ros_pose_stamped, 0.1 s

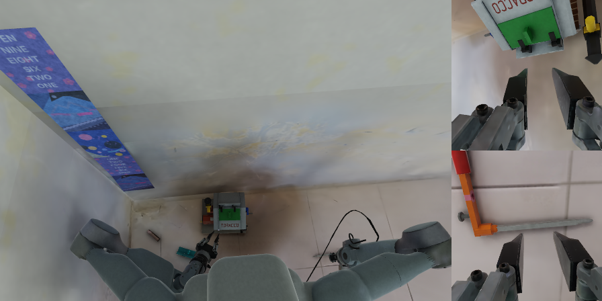R 135 -480 82, 5 -3 -100, -3 100 -4, 29. L 260 73 272, 70 -40 -59, 49 87 0, 22. Camera 64 36 1572, 41 -3 -91, -8 -100 -1
right_pose: {position: {x: 0.1354, y: -0.4796, z: 0.0818}, orientation: {x: -0.017, y: 0.999, z: -0.018, w: 0.027}}
right_gripper: {position: 0.0289}
left_pose: {position: {x: 0.2603, y: 0.0730, z: 0.2721}, orientation: {x: 0.225, y: 0.864, z: -0.116, w: 0.436}}
left_gripper: {position: 0.0220}

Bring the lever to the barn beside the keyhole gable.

right_pose: {position: {x: 0.1228, y: -0.5067, z: 0.0738}, orientation: {x: -0.022, y: 0.999, z: -0.017, w: 0.019}}
right_gripper: {position: 0.0300}
left_pose: {position: {x: 0.2602, y: 0.0730, z: 0.2721}, orientation: {x: 0.226, y: 0.864, z: -0.116, w: 0.435}}
left_gripper: {position: 0.0208}
